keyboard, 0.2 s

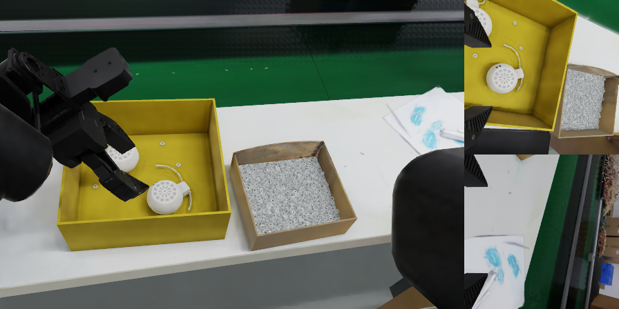R 549 580 452, -46 57 68, 83 0 56, 108. L -91 569 354, 44 88 17, 38 -1 -93, 79. Camera 712, 10 82 57, 99 -12 0

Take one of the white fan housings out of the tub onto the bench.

L> d19 w5 k1 e4 j1 x1
